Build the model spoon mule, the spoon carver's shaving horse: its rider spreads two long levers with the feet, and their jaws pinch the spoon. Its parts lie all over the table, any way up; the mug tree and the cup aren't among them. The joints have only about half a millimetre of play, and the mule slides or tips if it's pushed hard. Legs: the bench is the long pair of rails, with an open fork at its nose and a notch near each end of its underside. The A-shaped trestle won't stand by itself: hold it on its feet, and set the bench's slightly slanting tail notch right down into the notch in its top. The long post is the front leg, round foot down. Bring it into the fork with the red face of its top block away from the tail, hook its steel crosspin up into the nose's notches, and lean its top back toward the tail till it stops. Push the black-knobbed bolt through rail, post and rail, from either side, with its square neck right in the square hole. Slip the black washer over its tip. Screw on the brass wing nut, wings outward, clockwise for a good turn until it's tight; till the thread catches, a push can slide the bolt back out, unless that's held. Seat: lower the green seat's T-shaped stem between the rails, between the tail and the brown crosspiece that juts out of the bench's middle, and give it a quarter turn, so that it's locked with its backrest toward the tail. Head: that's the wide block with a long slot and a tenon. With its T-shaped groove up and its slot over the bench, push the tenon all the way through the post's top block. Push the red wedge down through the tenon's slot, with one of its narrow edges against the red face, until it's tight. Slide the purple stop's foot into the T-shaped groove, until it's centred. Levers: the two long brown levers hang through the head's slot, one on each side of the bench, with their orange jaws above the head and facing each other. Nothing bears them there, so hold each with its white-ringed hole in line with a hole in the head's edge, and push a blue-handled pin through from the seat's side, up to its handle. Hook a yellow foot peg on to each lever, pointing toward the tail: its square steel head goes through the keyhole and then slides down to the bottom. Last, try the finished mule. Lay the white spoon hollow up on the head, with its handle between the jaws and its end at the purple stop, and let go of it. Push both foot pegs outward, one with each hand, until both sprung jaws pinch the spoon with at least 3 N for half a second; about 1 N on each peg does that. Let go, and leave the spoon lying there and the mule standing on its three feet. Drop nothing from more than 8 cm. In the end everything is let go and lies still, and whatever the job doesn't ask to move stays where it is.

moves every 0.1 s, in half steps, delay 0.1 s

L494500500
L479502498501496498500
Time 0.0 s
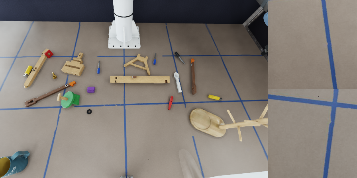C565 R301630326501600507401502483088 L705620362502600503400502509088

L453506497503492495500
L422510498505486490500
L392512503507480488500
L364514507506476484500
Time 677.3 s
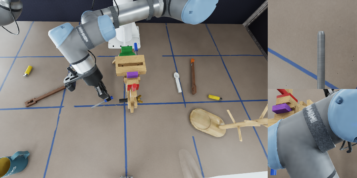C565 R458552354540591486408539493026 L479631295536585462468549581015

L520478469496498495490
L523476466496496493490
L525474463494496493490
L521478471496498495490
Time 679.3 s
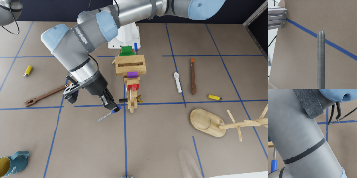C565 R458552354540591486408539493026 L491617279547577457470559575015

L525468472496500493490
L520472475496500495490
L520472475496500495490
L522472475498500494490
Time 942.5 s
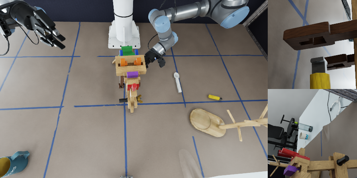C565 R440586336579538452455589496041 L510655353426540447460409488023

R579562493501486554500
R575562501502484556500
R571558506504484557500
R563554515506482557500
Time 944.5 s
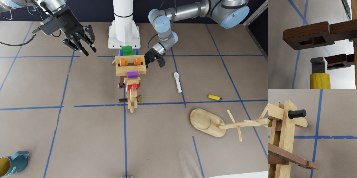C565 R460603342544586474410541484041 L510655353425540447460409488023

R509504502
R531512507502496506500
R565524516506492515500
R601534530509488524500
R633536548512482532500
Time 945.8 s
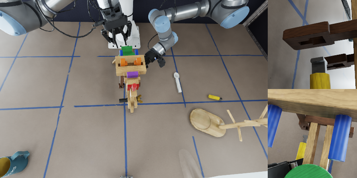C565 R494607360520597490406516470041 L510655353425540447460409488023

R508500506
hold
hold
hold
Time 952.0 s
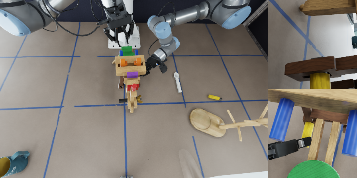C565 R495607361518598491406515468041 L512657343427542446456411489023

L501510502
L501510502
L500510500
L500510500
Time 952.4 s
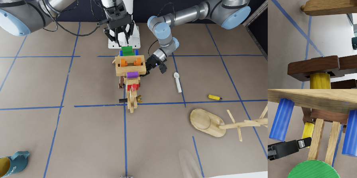C565 R495607361518598491406515468041 L512658343428541445457410490023

L500508500
L500508500
L500508500
L498508501
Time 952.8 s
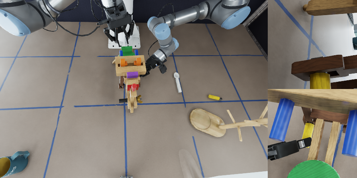C565 R495607361518598491406515468041 L512659343428541445457410490023

L498506501
L498504501
hold
hold
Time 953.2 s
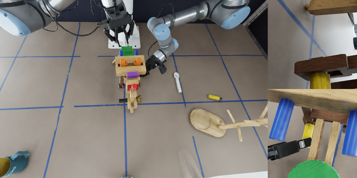C565 R495607361518598491406515468041 L512660343428542445457411490023

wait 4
L500500500500500500514
L500500500500500500512
L500500500500500500512
L500500500500500500512
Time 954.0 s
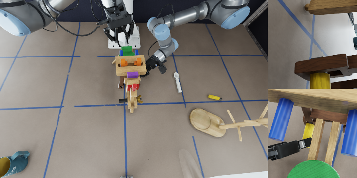C565 R495607361518598491406515468041 L512660343428542445457411490023

L500500500500500500512
hold
hold
hold
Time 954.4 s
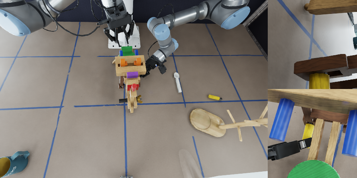C565 R495607361518598491406515468041 L512660343428541445457410490034

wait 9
L527486521
L575458557
L598440577
L585446567
L560460549
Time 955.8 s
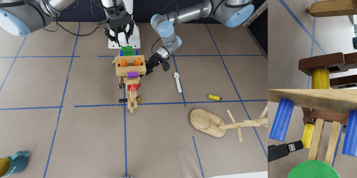C565 R495607361518598491406515468041 L519657348428542445456411490034

L533474528
L517486514
L506492507
L502496501
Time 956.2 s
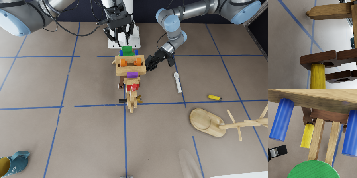C565 R495607361518598491406515468041 L525653352428542445456411490034

hold
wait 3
L501498496498498501500
L508496485499492502500
L518492468497484505500
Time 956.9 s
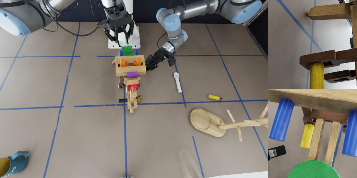C565 R495607361518598491406515468041 L525653352428541445457410490034

L531486449497472509500
L547480432494462516500
L564472414492452521500
L582464403489442526500
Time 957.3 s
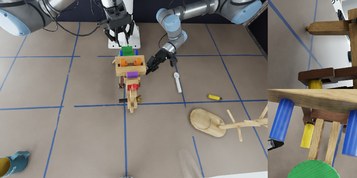C565 R495607361518598491406515468041 L528651347432538437461409487034

L604456394488434531500
L624450392484428538500
L644440395482424543500
L661434402476420547500
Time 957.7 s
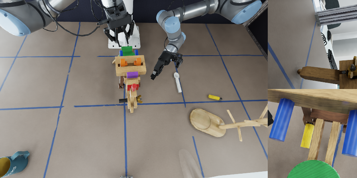C565 R495607361518598491406515468041 L540646334447527419477404483034

L677426416474418552500
L690422431468418555500
L700420451465418556500
L705420472461420558500
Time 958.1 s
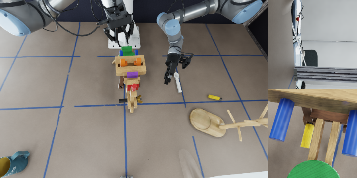C565 R495607361518598491406515468041 L560637323474509404502400490034

L707422493456422557500
L703426515454426555500
L696430534451432554500
L683438548450436550500
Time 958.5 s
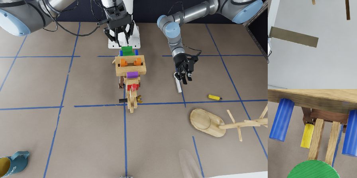C565 R495607361518598491406515468041 L584627321507489401526404512034

L668446559451442546500
L649454566454448541500
L631462568458456535500
L609470564463464530500
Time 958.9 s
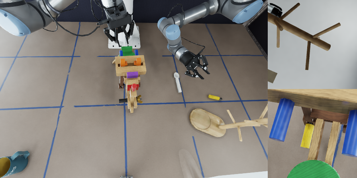C565 R495607361518598491406515468041 L605620327535474410537416539034

L586478556469472522500
L561486542477480515500
L538492528486486510500
L522496517493492504500
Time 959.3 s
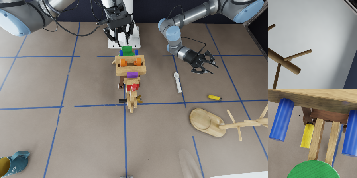C565 R495607361518598491406515468041 L616617333549467419540426554034

L511498509497496503500
L506500505
hold
hold
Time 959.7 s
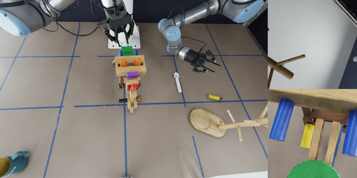C565 R495607361518598491406515468041 L618617335552466421539428557034

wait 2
L504500501498498501500
L516496499495494504500
L535494500490486509500
L558492499484478517500
L582490501478468525500
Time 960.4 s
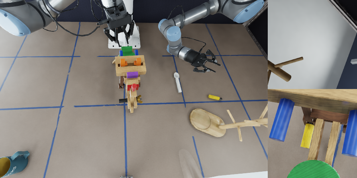C565 R495607361518598491406515468041 L620616335554466423539430559034

L601494503474460533500
L619504508471452542500
L631518511469444551500
L635536512470440559500
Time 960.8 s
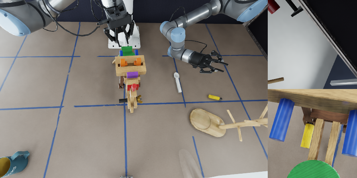C565 R495607361518598491406515468041 L631616336570467436538442572034

L633554511470438567500
L623574507472436575500
L606592500476438582500
L585606489480444587500
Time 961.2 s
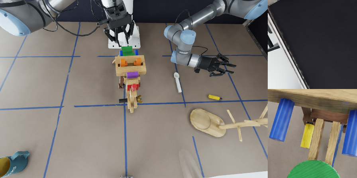C565 R495607361518598491406515468041 L647621337590482461530461587034

L560614476484450592500
L533616463487458596500
L507612448489466597500
L484602434491474597500
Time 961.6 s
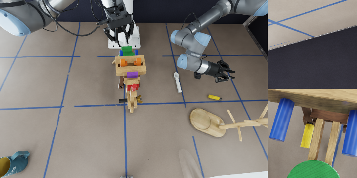C565 R495607361518598491406515468041 L656635336597516482521478595034

L465588423492484592500
L453570418493492588500
L444552417492498579500
L441534422494504571500
